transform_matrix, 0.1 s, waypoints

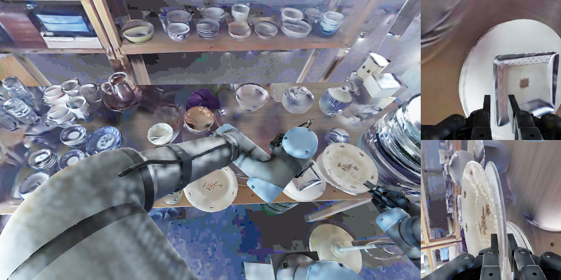R 266 -577 108, 84 39 -37, -34 -16 -93, 12. L 327 -331 86, 10 -33 -94, 27 -90 34, 20. Camera 75 3 753, 52 -5 -85, -5 -100 3
right matrix: 0.416 -0.337 0.845 0.266 -0.909 -0.155 0.386 -0.577 0.001 -0.929 -0.371 0.108; gripper: 0.012
left matrix: 0.958 0.269 0.097 0.327 0.286 -0.900 -0.330 -0.331 -0.002 0.344 -0.939 0.086; gripper: 0.020

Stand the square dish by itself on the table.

right matrix: 0.421 -0.336 0.842 0.265 -0.907 -0.158 0.391 -0.577 0.002 -0.928 -0.371 0.108; gripper: 0.000
left matrix: 0.957 0.276 0.095 0.327 0.292 -0.898 -0.329 -0.344 -0.005 0.342 -0.940 0.058; gripper: 0.021
